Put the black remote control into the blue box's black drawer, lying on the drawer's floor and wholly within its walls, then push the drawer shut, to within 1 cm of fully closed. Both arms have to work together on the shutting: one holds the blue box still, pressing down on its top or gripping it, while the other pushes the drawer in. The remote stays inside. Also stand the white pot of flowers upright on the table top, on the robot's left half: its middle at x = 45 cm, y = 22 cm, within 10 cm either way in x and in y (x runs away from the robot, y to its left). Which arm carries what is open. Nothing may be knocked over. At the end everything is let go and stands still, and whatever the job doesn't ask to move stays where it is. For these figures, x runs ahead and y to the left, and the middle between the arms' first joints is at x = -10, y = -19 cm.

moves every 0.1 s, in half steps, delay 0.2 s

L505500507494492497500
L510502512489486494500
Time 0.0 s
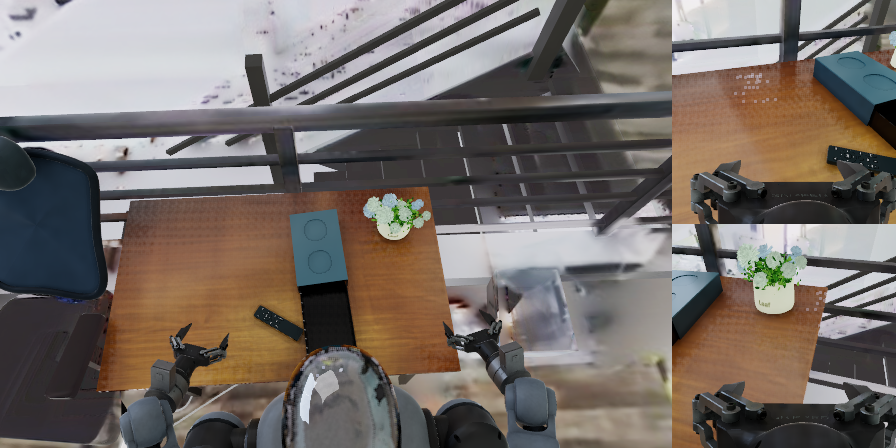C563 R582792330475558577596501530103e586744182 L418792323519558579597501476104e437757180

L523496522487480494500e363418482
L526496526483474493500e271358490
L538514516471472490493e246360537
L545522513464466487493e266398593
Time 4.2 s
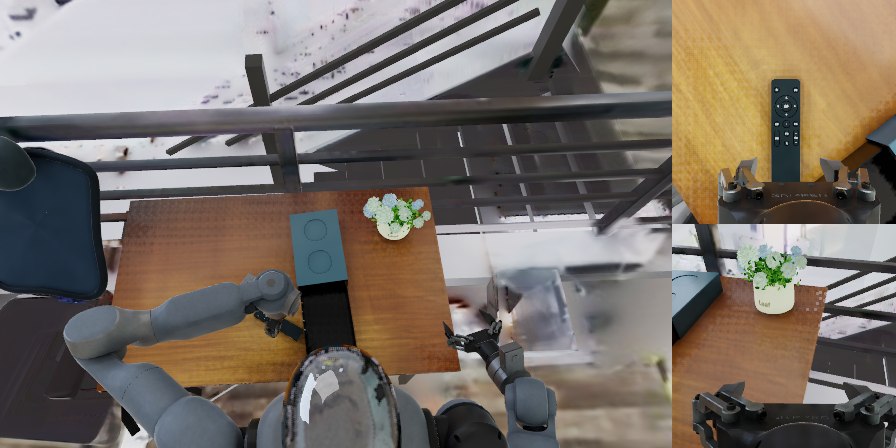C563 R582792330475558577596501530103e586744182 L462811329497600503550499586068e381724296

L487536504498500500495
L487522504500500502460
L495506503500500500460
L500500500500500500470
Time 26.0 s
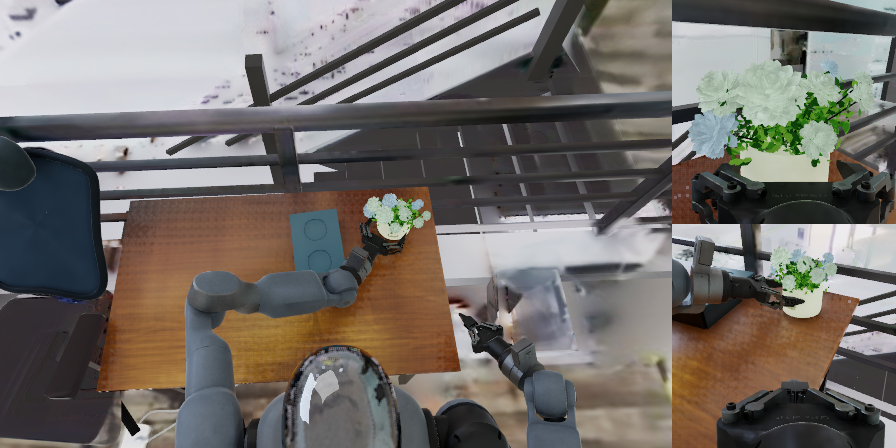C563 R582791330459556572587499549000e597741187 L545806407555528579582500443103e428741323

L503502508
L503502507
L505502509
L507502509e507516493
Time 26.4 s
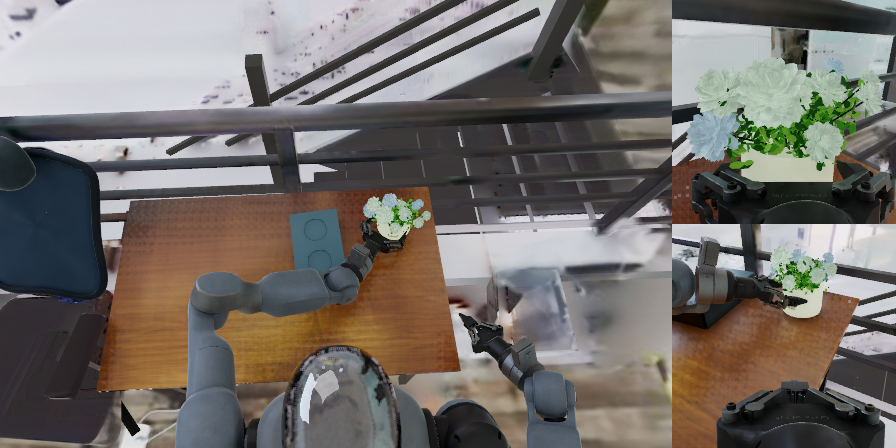C563 R582791330459556572587499549000e597741187 L546807409554528579582500443103e430743322

L504502511e505518493
L503504507
L499502504500498502477
L500502500500498502477
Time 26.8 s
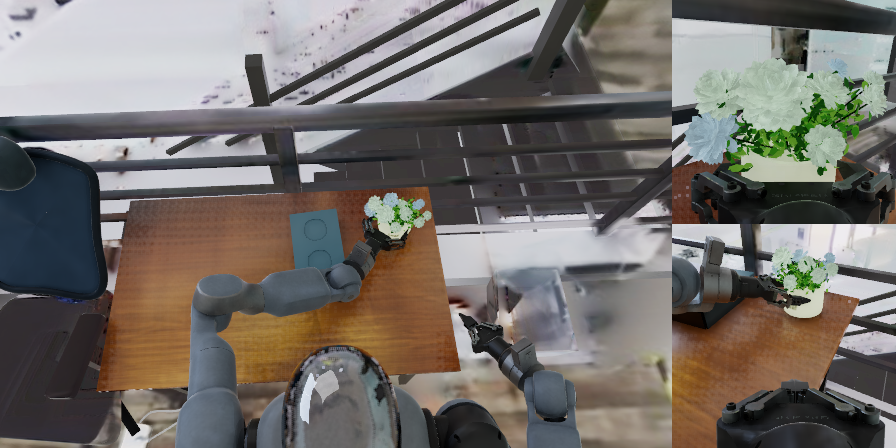C563 R582791330459556572587499549000e597741187 L547806411554528579582499443103e431744322

L500504500500500500478
hold
hold
hold
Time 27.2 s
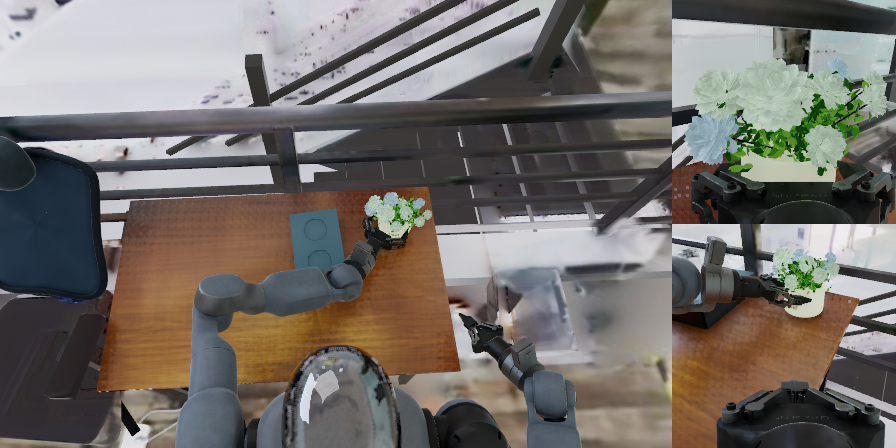C563 R582791330459556572587499549000e597741187 L547806412554528580583500444103e431745322

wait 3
L498480500
L498458500
L500424500
L508398503
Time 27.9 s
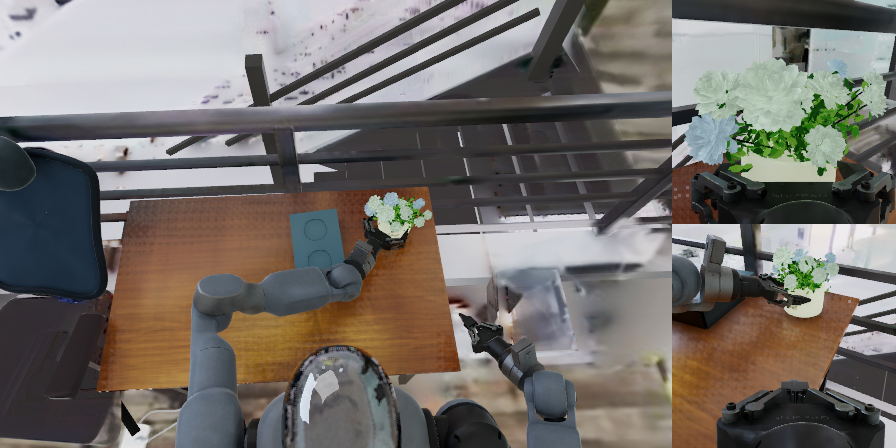C563 R582791330459556572587499549000e597741187 L547806411554529579583500444103e430744322

L482398495503500496490e453482493
L455408489502498498490e432488480
L435448486500494498490
L444470484503496496490
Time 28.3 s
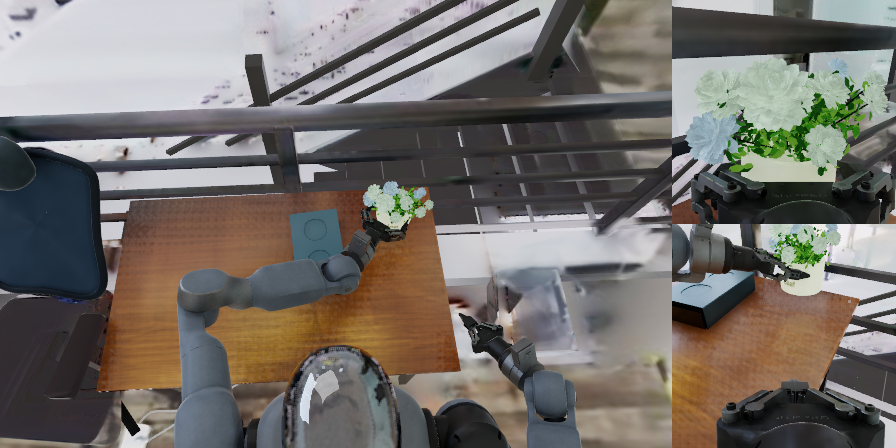C563 R582791330459556572587499549000e597741187 L542790411553529580583501445103e422739322

L440486483503496496490
L457488490
L459486488502498498490e461508474
L447484486502496498490e453508465
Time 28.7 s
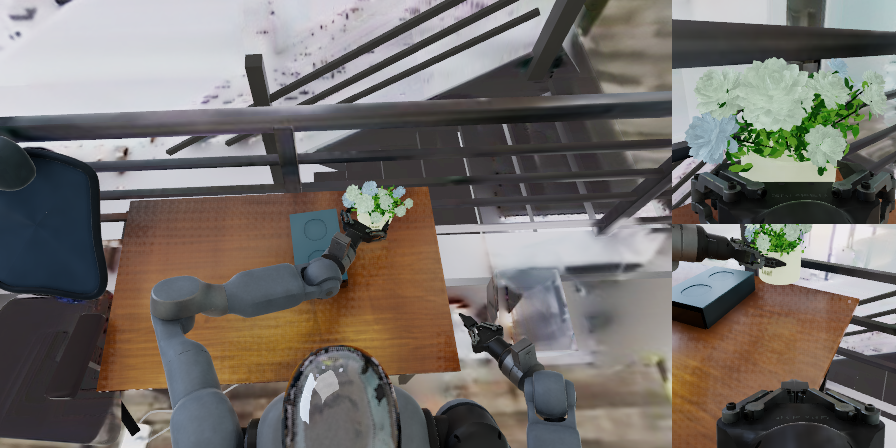C563 R582791330459556572587499549000e597741187 L529787409549529582586501448103e410737317

L431490488500494498490
L461484492
L463482490503498496490
L447482488503496496490
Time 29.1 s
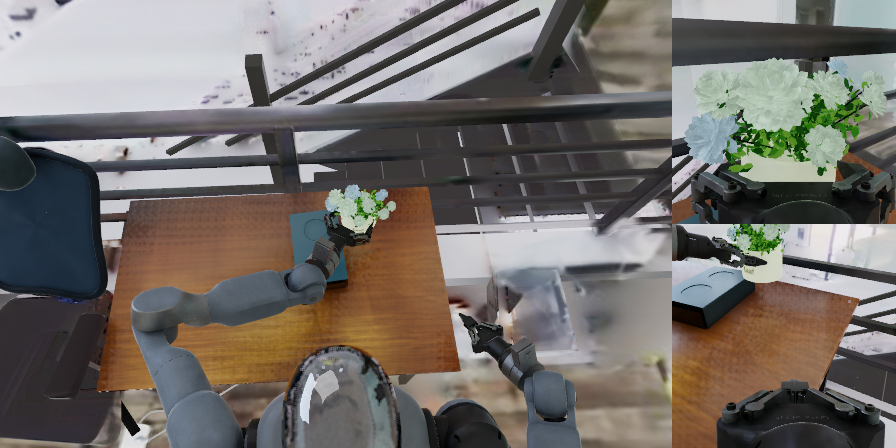C563 R582791330459556572587499549000e597741187 L517787406546530583587501451103e401737311

L429488488502494498490
L459486490e468506467
L463486489502498498490e469508463
L447484488
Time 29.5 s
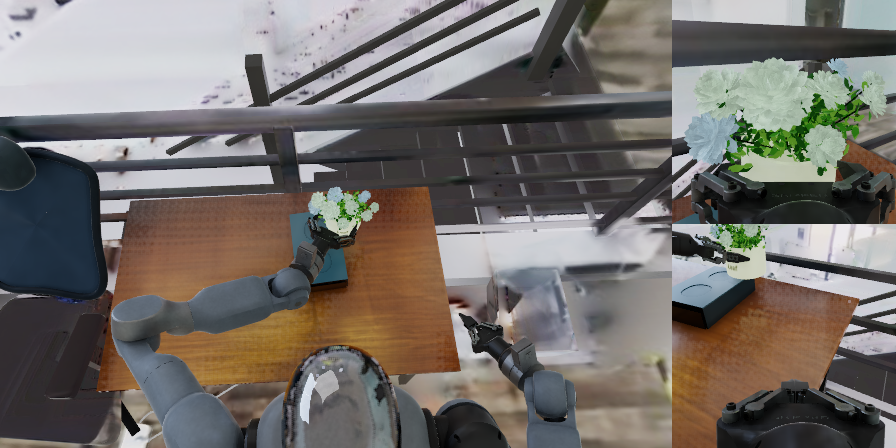C563 R582791330459556572587499549000e597741187 L505787404544529585589501454103e393735305

L429486489502494498490
L458484494
L465484491503498496490
L447484490503496496490
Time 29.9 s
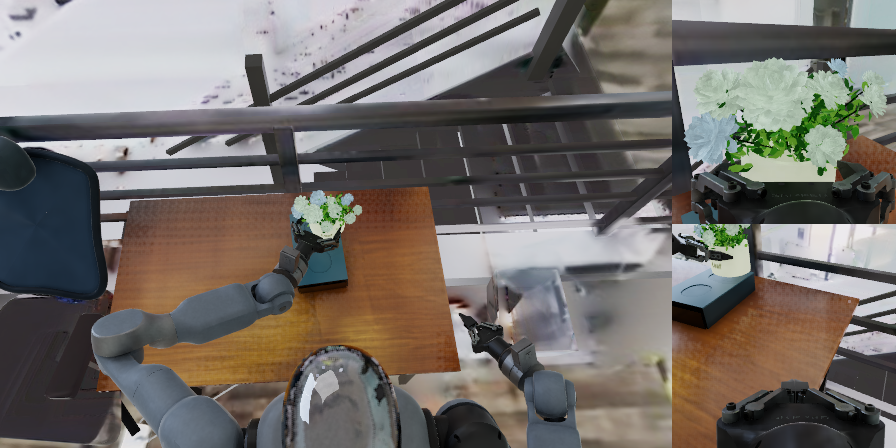C563 R582791330459556572587499549000e597741187 L493787402541529586590501457103e386735297

L427488491502494498490e462492446
L461488490e475500462
L459488492502496498490
L447484490
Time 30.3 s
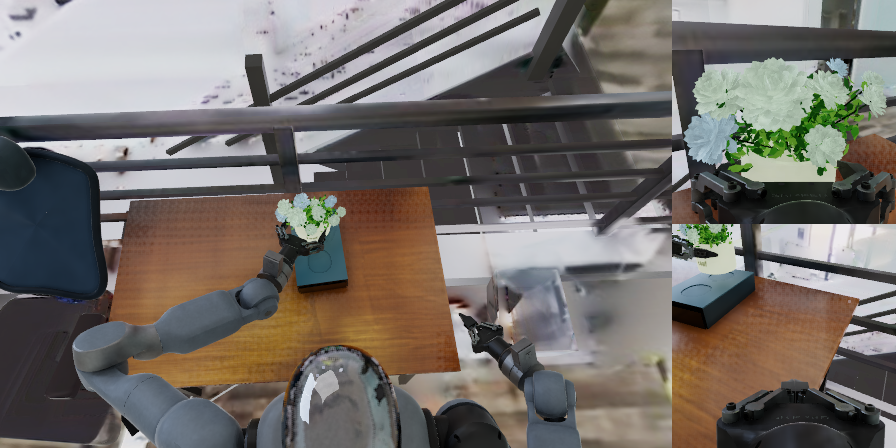C563 R582791330459556572587499549000e597741187 L482787400539529587591500459103e380733289

L430484492502494498490
L456484496
L463484492502498498490e483494463
L447484490502496498490e479490452
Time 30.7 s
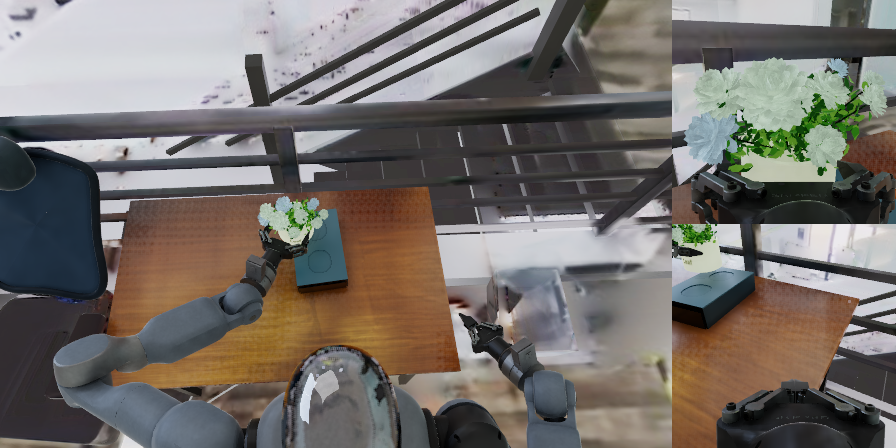C563 R582791330459556572587499549000e597741187 L470787398536529589593501463103e375730281

L427490489502494498490
L458486494
L456488496502496498490
L445488492504496499490
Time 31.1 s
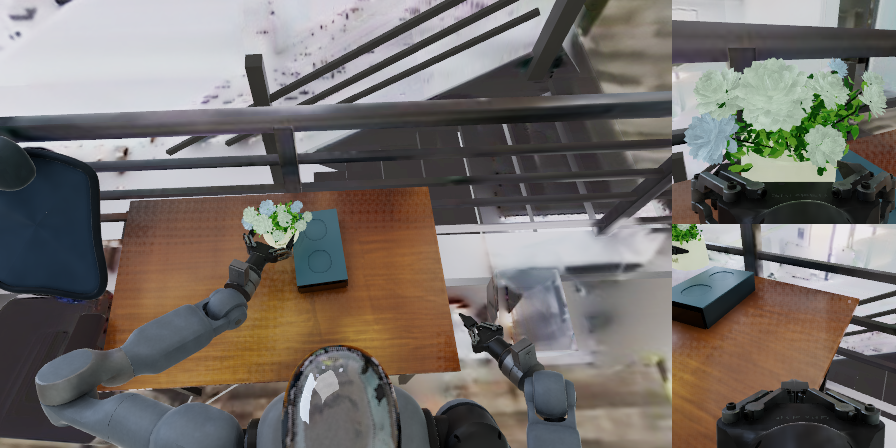C563 R582791330459556572587499549000e597741187 L458787395534529589594500465103e371727273

L427492491502494500490
L454492495
L454492495502496498490
L443494492505496497490e491490464
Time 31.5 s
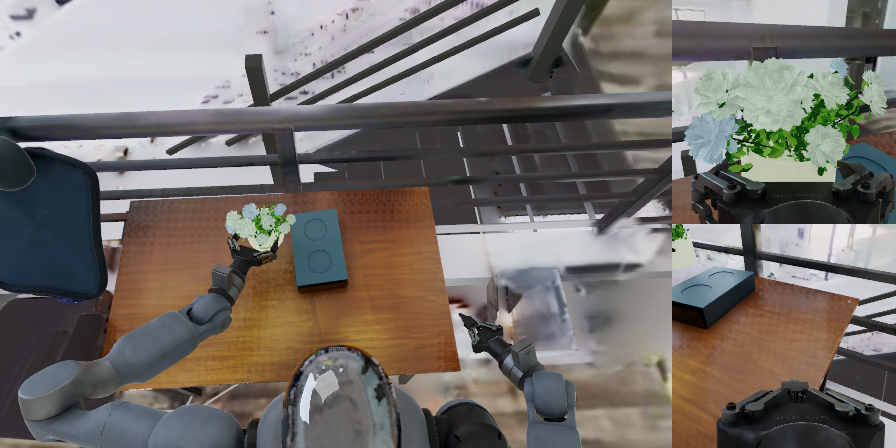C563 R582791330459556572587499549000e597741187 L447787393531530590595501468103e368723266

L425500491502494500490e490486458
L450496497
L454494499504496499490
L442496495504494499490
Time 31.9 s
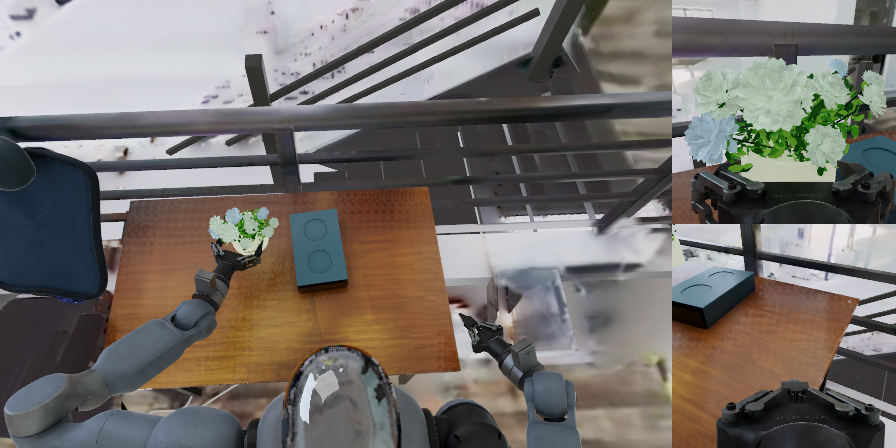C563 R582791330459556572587499549000e597741187 L435789390529530591595501470103e366720260

L422504493502492500490
L450498497
L452500495
L440502493502496498490
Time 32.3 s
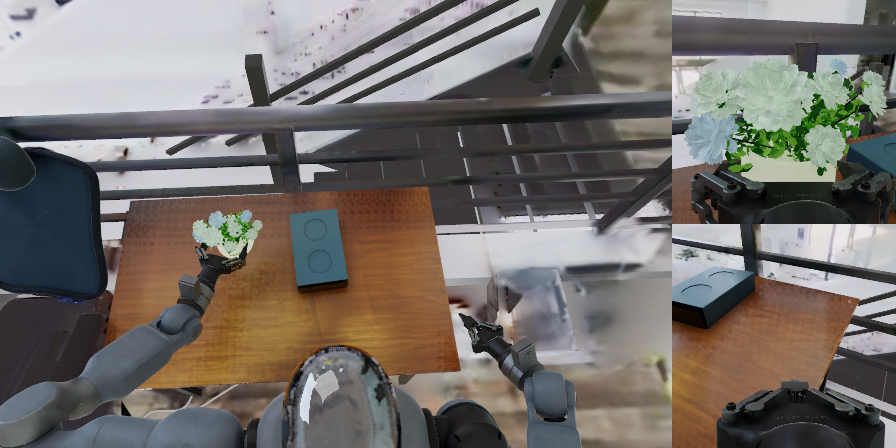C563 R582791330459556572587499549000e597741187 L424790389526529592596500473103e365717256

L420508492502492500490
L450502497
L450502497
L440504493502496500490
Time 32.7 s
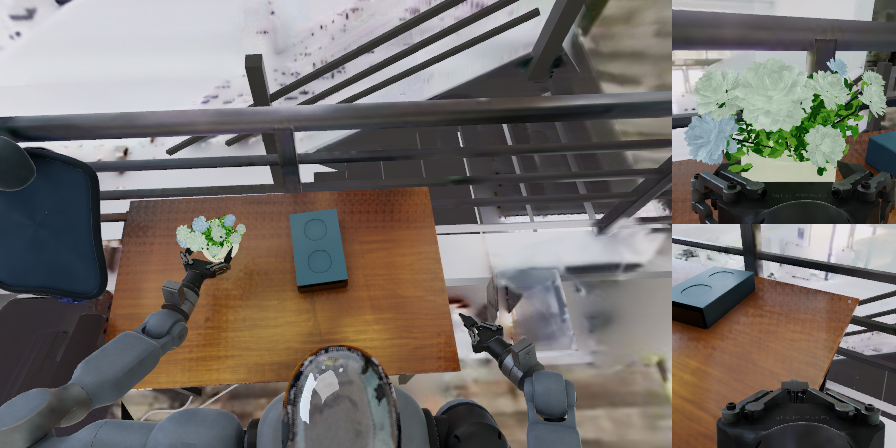C563 R582791330459556572587499549000e597741187 L413793386523529593597500475103e364714253

L420510492502492502490
L452502497
L458516498
L454530497502498498490
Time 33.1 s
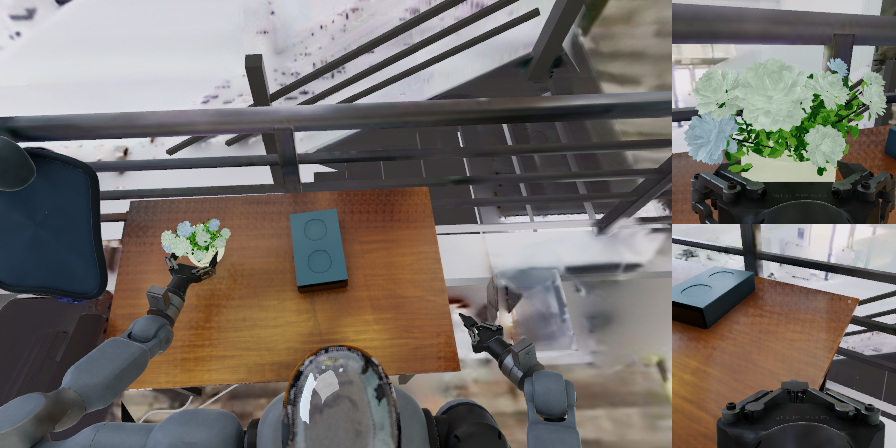C563 R582791330459556572587499549000e597741187 L401796384521529593597500478103e364712251

L462528498
L485520504e504524501
L501522506e505532505
L504526503
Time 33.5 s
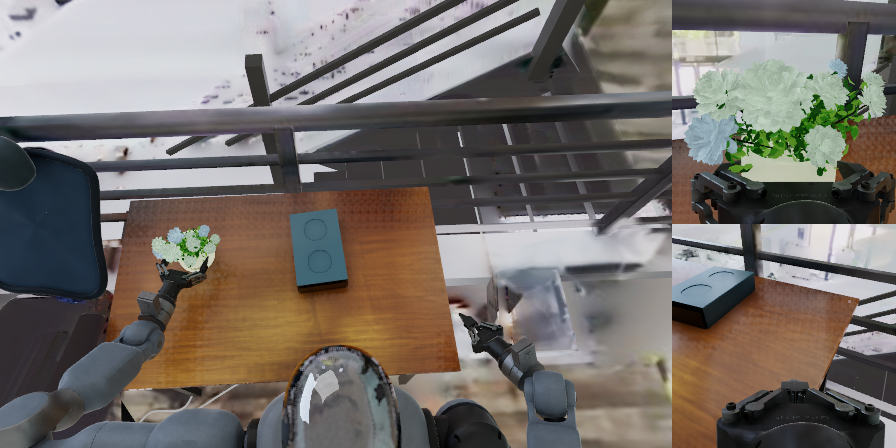C563 R582791330459556572587499549000e597741187 L394802383520530593598500479103e364714251

L497516506
L499502508504500501514
hold
hold
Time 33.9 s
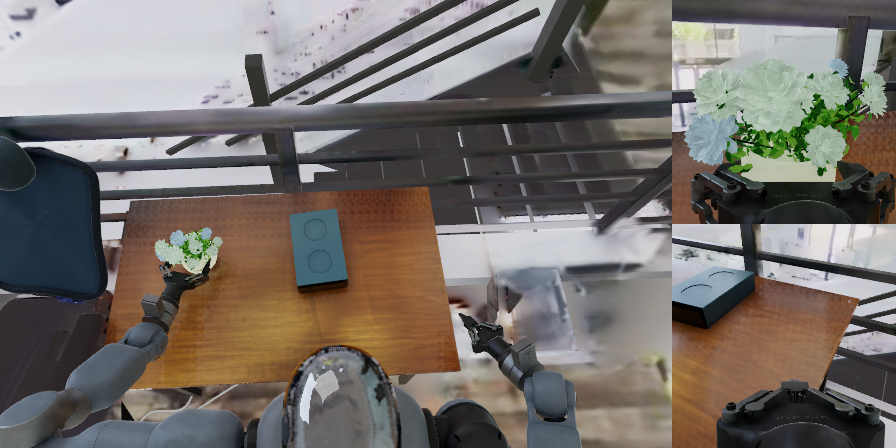C563 R582791330459556572587499549000e597741187 L394806383520528594598500479103e365719252

hold
hold
L497496481
L492496460
L487496437496500501500
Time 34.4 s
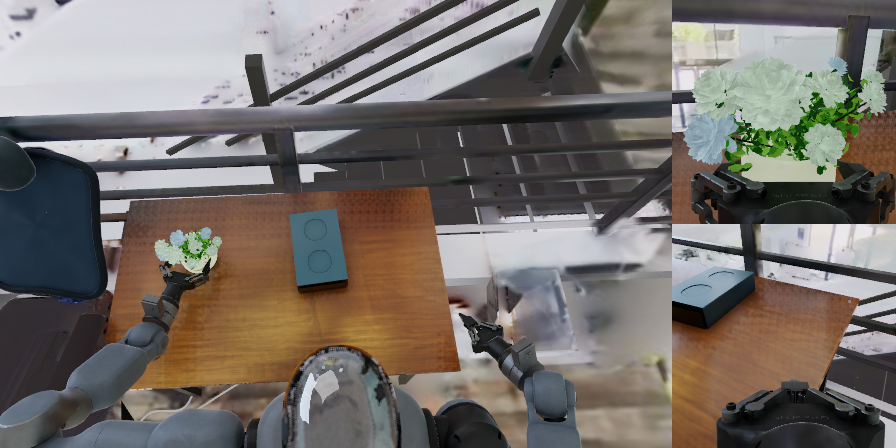C563 R582791330459556572587499549000e597741187 L394807383520528594598500479103e365718252

L490492432494500501500
L495492455
L499492455494500499500
L493488440490500501500
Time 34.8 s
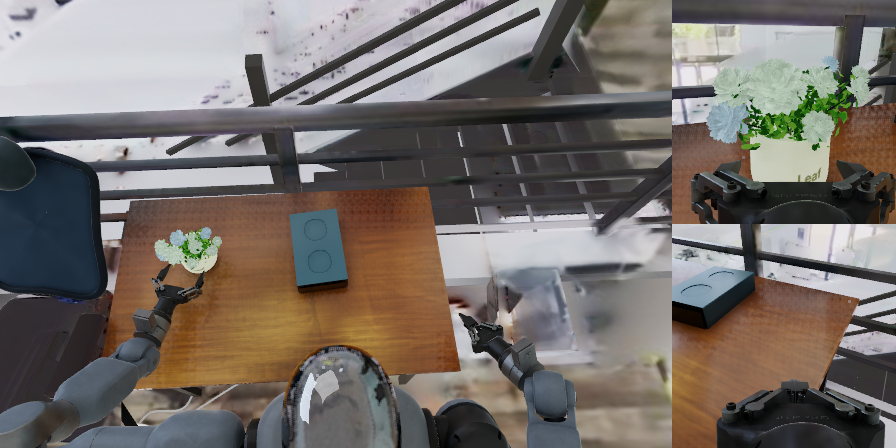C563 R582791330459556572587499549000e597741187 L391806372520530593598501479103e364711247

L486488429490500501500
L498492459494500499500
L498472457488500502500
L494448443477500503500
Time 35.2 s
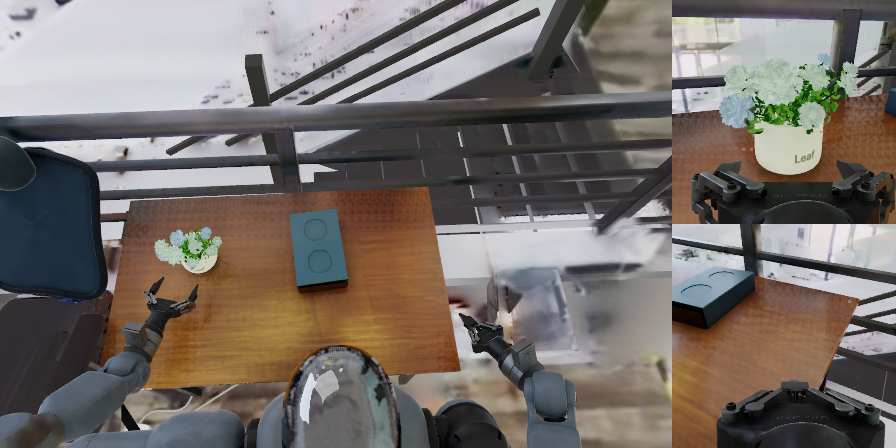C563 R582791330459556572587499549000e597741187 L389804361519536591598501479103e363701242

L493438454481500503500
L509446477486502502500e517422480
L511470492492502501500e510456498
L508490497
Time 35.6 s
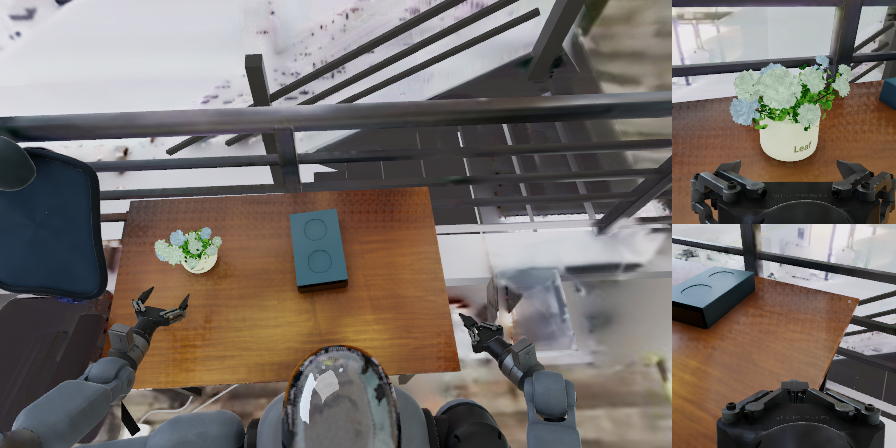C563 R582791330459556572587499549000e597741187 L386796351517549586598501480103e366686235

L507502497
L504500499
L504500499
L504498499
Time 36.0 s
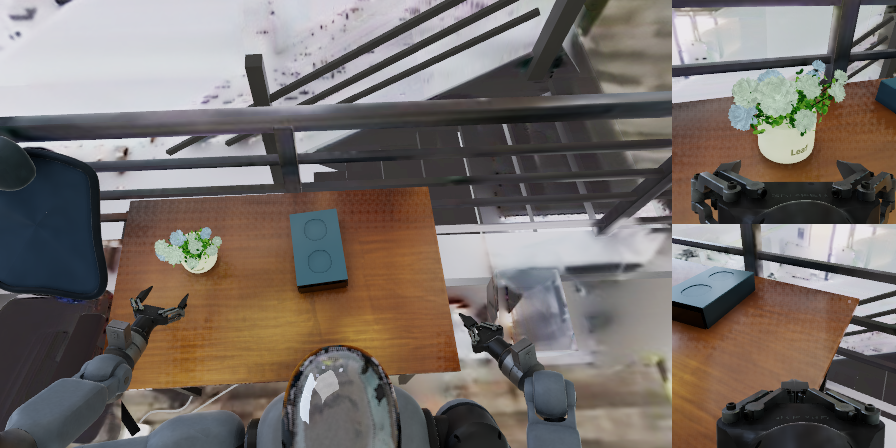C563 R582791330459556572587499549000e597741187 L387793351517551584598501479103e367682234

hold
hold
hold
hold
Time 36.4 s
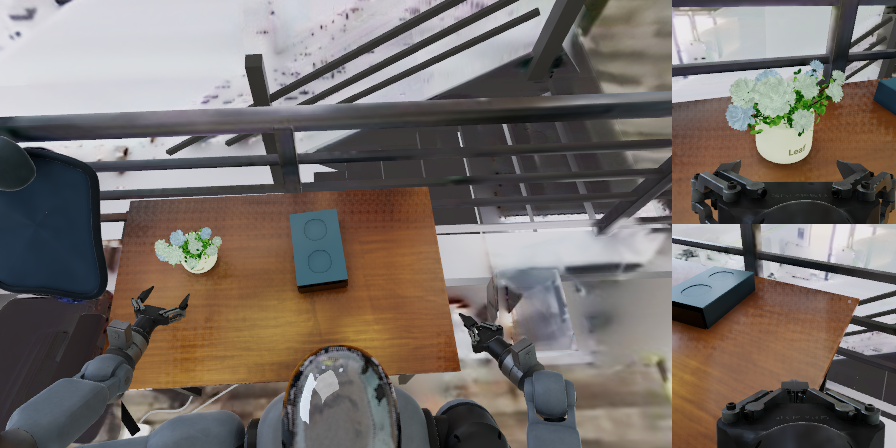C563 R582791330459556572587499549000e597741187 L387793350518551584598501479103e367681234

R500500500500502500540
R500500500500502500540
R500500498500500502540
R500502498500500500540
R502502500500500500540
R502500500500500500540
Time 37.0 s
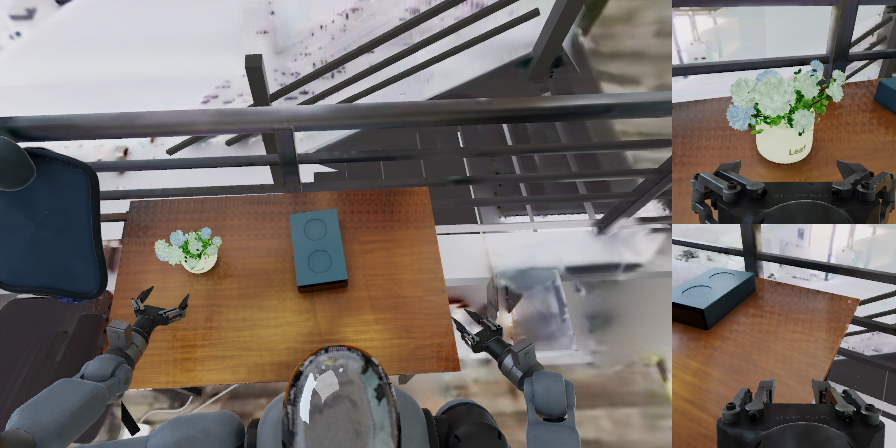C563 R582791330459556572587500549046e596741187 L387793350518551584598501479103e367681234

R500500500500500500536
R500500500500500500523
R500500500500500500511
hold
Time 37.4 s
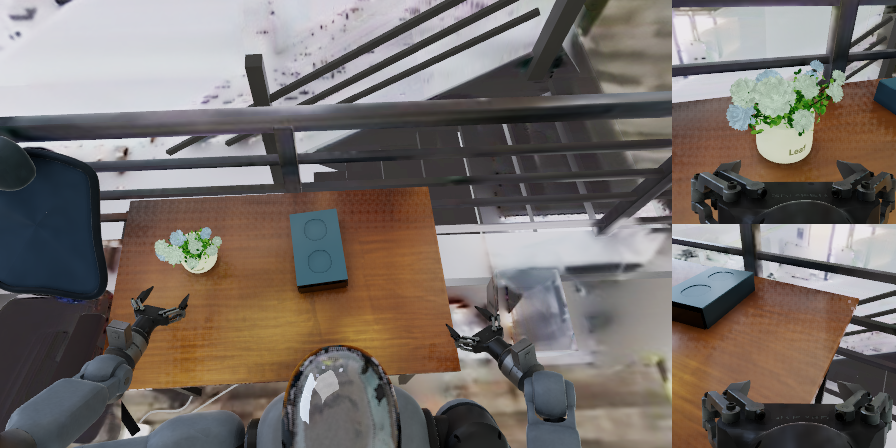C563 R582792330460556573587499549097e596741187 L387793350518551584598501479103e367681234

hold
hold
hold
hold
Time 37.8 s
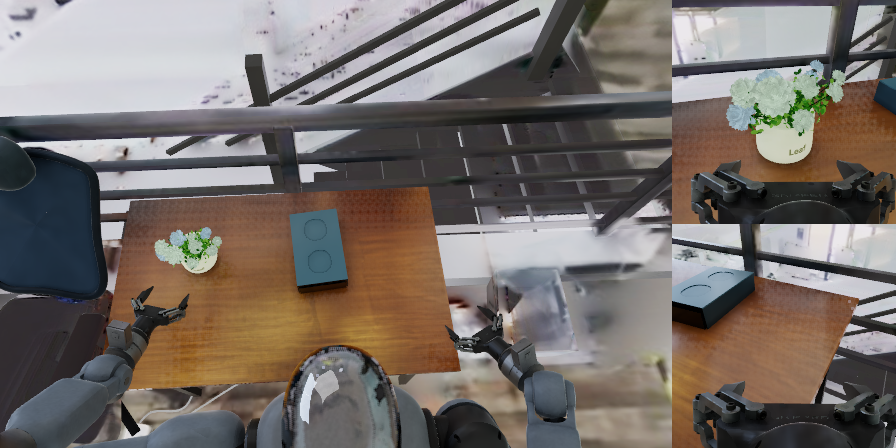C563 R582792330460556573587499549103e596741187 L387793350518551584598501479103e367681234

hold
hold
hold
hold
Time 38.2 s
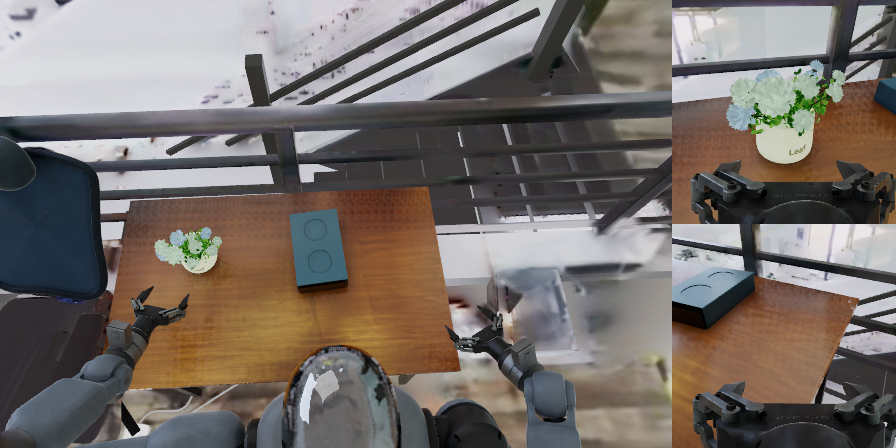C563 R582792330460556573587499549103e596741187 L387793350518551584598501479103e367681234

hold
hold
hold
hold
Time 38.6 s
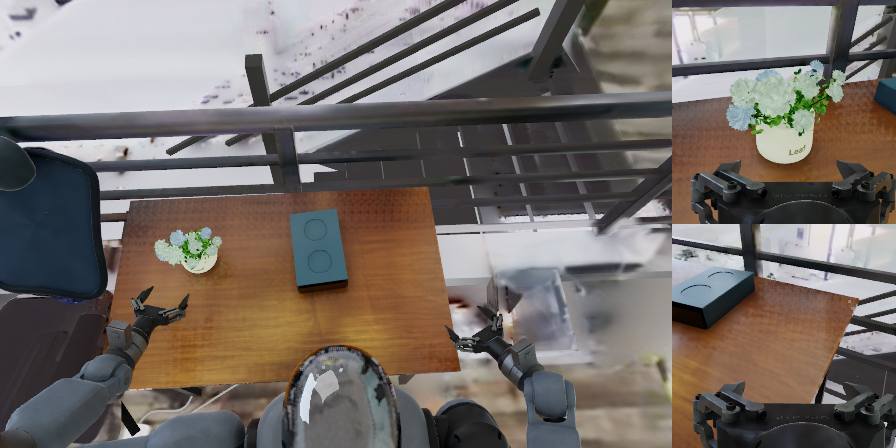C563 R582792330460556573587499549103e596741187 L387793350518551584598501479103e367681234

hold
hold
hold
hold
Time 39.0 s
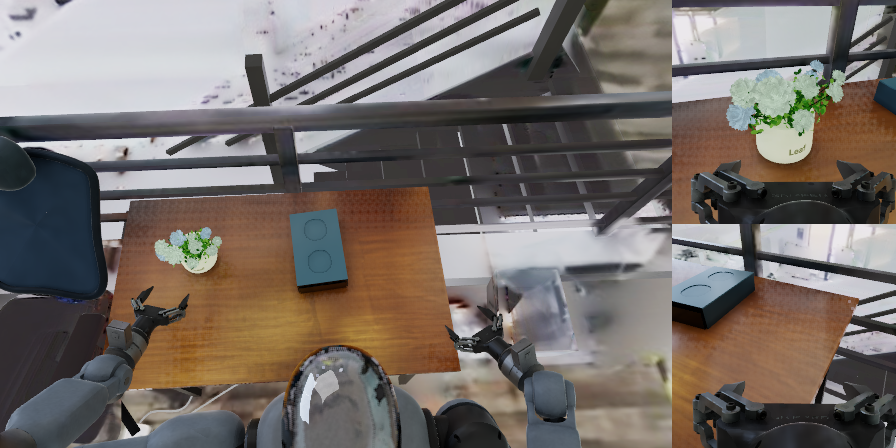C563 R582792330460556573587499549103e596741187 L387793350518551584598501479103e367681234

done
